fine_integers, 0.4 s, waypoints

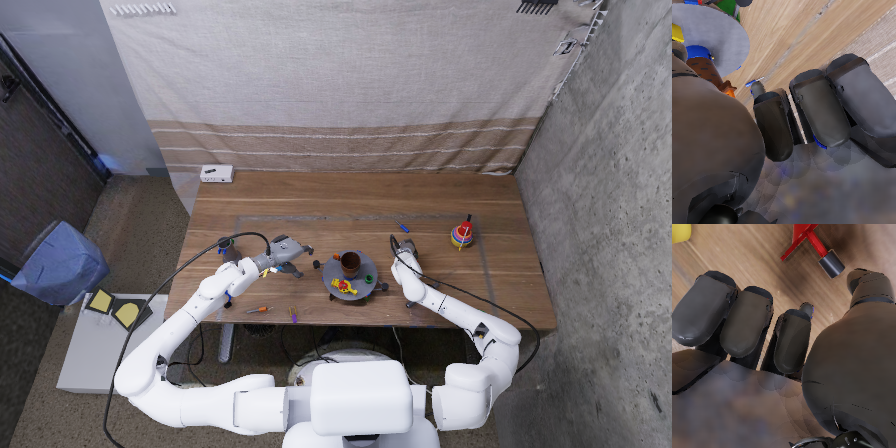R 563 -209 50, -7 -35 -93, -98 18 1, 41, tips -52 -140 233, -51 -189 234, -22 -142 136, 2 -144 130, 17 -149 127. L 485 164 224, 13 -18 -98, 91 -36 19, 63, tips -80 134 216, -81 209 216, -40 150 120, -16 154 117, 1 158 112. Camera -108 40 1402, 54 1 -84, -1 -100 -2
56291,-20860,5042,18163,-21739,3304,4101,-5182,-13987,23297,-5119,-18888,23385,-2184,-14206,13606,176,-14404,13008,1728,-14870,12667,48544,16380,22353,24235,16297,154,6317,-7988,13361,21583,-8053,20950,21647,-3981,14954,11959,-1557,15368,11670,104,15791,11178

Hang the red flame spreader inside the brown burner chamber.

56342,-20836,5111,18170,-21716,3367,3982,-5184,-13985,23297,-5120,-18891,23386,-2184,-14206,13606,183,-14394,13025,1728,-14870,12667,47913,24081,21161,19154,20676,-3223,6222,-7989,13360,21583,-8054,20952,21647,-3982,14954,11959,-1558,15368,11669,107,15780,11192
